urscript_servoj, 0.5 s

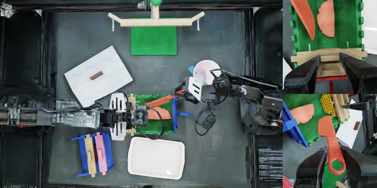R joints -17 -21 44 39 26 -119, 50 -95 175, -8 72 -69, 29 68 67, 21. L joints -3 -1 26 2 38 -5, -18 54 111, 0 -43 -90, -100 0 0, 33. Camera 5 0 900, 7 2 -100, -1 -100 -2
servoj([-0.2884, -0.3611, 0.7711, 0.6757, 0.4582, -2.0828]) # right
rq_move(170) # right
servoj([-0.0545, -0.0110, 0.4488, 0.0332, 0.6552, -0.0906]) # left
rq_move(120) # left

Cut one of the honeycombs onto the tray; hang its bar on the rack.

servoj([-0.3409, -0.3311, 0.8458, 0.9677, 0.4277, -2.3314]) # right
rq_move(255) # right
rq_move(255) # left
